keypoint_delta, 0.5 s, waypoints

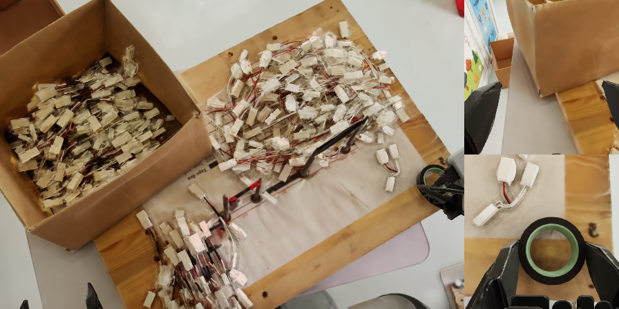R 339 847 207, -33 79 51, 86 2 52, 52. L -232 727 13, -24 32 92, 97 -1 26, 82. Camera 873, 0 96 29, 100 0 0

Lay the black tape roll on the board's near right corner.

R506507500533502521475499485 L500500500
